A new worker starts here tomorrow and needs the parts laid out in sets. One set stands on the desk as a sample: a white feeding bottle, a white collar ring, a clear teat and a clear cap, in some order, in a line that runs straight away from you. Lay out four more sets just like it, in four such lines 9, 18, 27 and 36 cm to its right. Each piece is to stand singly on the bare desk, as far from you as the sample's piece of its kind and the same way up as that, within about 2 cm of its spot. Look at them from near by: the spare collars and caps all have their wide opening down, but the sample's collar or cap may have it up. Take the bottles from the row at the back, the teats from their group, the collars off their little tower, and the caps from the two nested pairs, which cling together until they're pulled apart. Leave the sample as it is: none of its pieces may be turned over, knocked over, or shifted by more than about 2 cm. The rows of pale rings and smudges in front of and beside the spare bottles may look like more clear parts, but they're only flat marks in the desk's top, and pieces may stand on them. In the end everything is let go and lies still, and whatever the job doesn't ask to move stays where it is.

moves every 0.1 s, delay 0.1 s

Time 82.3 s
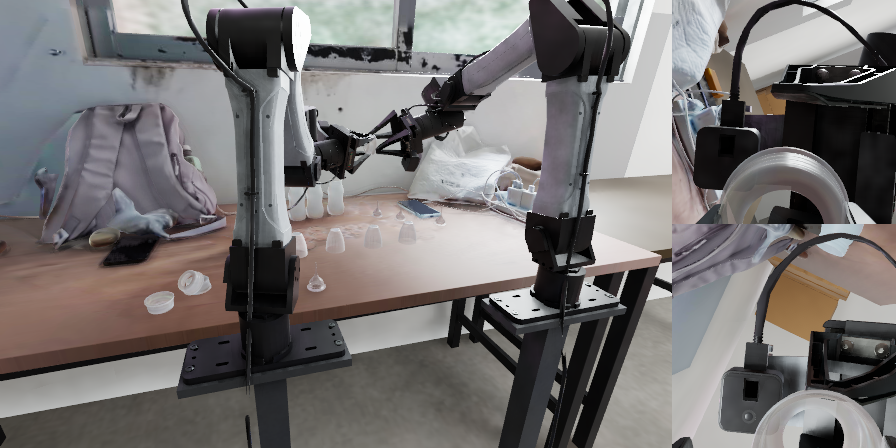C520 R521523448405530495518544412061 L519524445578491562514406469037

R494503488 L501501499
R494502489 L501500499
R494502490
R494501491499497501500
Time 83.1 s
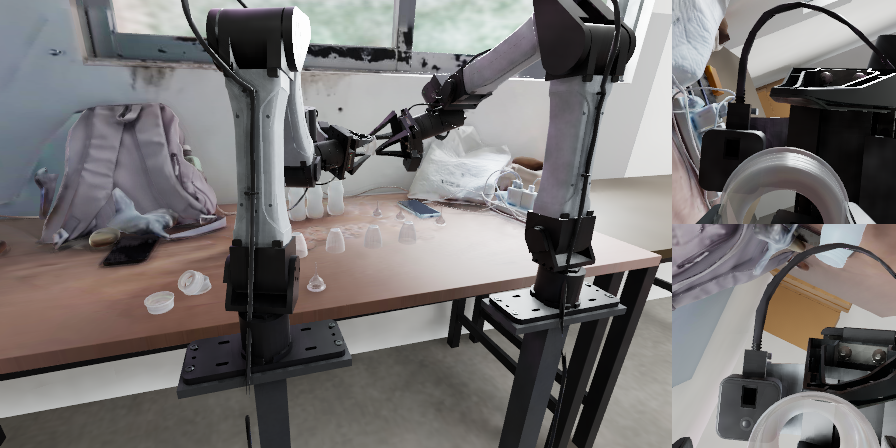C520 R521524448406533498517544412061 L519524445579492561514406469037

R495500491499496501500
R494500491499496501500
R494500492499496501500
R495500492500497501500
R495500492500497501500
R495500492499497501500
R495500492499496501500
R495500492499496501500
R506498494499496502500
R518496496500497502500
R536490502502497503500 L500498501
R553483515508499503500 L495498503
R552482525513501504500 L493498505500496500490
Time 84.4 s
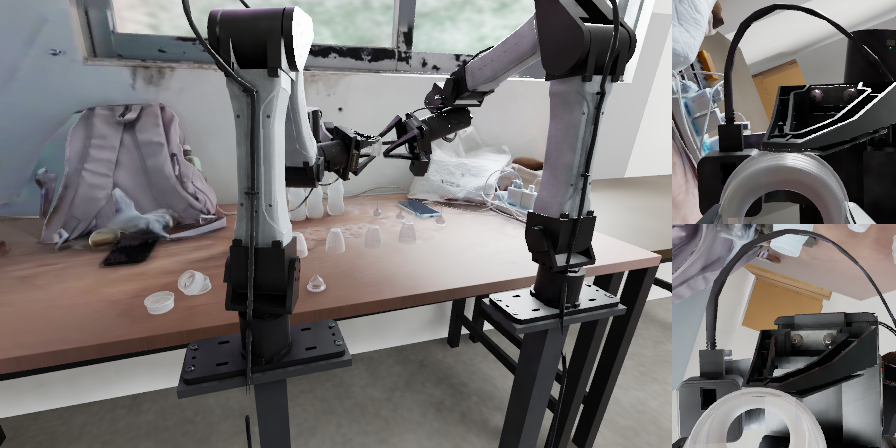C520 R527525441407535489522530407061 L522525443581492558513406469037

R541488527519500505500 L492498505500496500490
R525492521517499504500 L493498504
R516495517514500503500 L495498502
R511496515511501502500 L498498501
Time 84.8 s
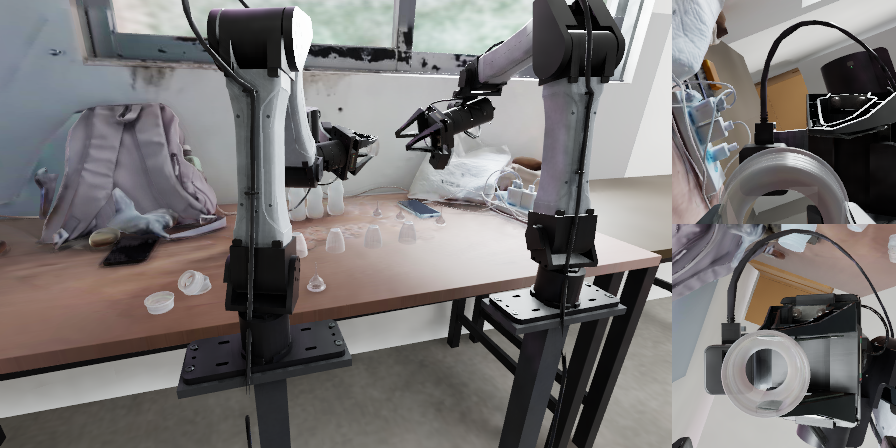C520 R537522444406533491522536410061 L521525444579492560514406469037

R510496514507502502500 L500498500
R510496514505503502500 L500497499
R510496514504503502500 L500497499
R508498511503502501500 L500497499
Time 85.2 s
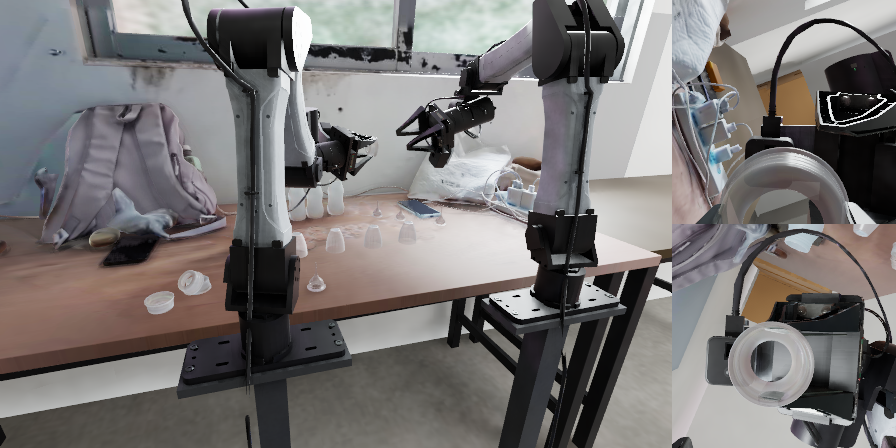C520 R538521446406533492522542412061 L520525444579492561514406470037

R505500507 L500497499
R502500503 L500497499
L500498499
hold
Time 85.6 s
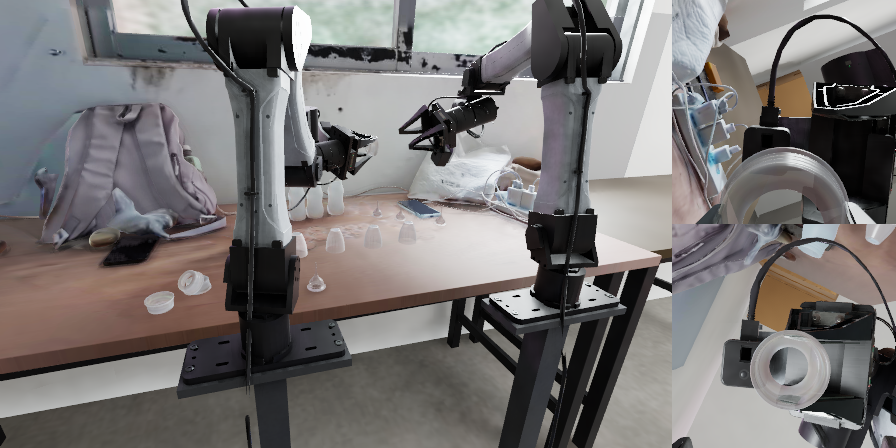C520 R540521448405532494521545413061 L520524444579492561514406469037

hold
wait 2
R489502498
R477504496
R461509488495501500500
